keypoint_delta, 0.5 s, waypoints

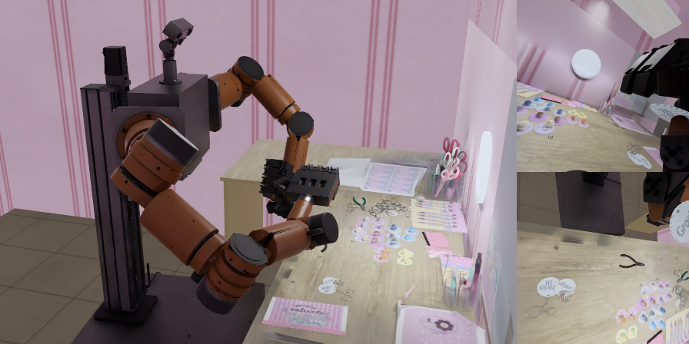R 143 671 1564, -7 89 45, -83 19 -52, 72, tips -96 -69 153, -118 -143 154, -95 -163 151, -37 -90 44, -19 -109 35. L 127 660 1572, 74 9 -67, -20 -91 -35, 0, tips -101 87 135, -84 94 132, -44 81 109, -37 91 42, -18 109 34. Base. Camera 856, 0 34 94, 100 0 0

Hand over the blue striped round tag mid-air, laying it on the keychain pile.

R499505503496500498504498503t500499499i500500500r500500500l500500500 L500500500500500500500500500t499500500i500500500m500500500r500500501l500500500
